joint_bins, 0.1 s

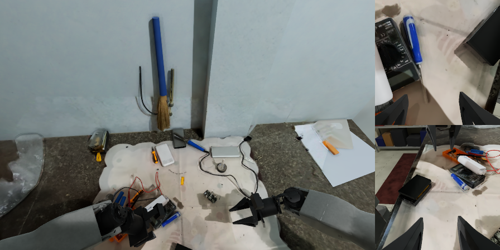R joints -29 -59 72 96 -37 18 49, 380 -109 147, -15 93 -33, 99 15 -1, 39. L joints 21 67 -66 -116 31 41 20, 347 191 105, 10 -39 -91, -93 -37 6, 56. Torso joints -186. Base. Camera 159 60 850, 69 0 -72, 0 -100 0

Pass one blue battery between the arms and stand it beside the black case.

128 128 128 128 128 128 128 113 123 131 134 130 142 128 119 143 128 128 128 128
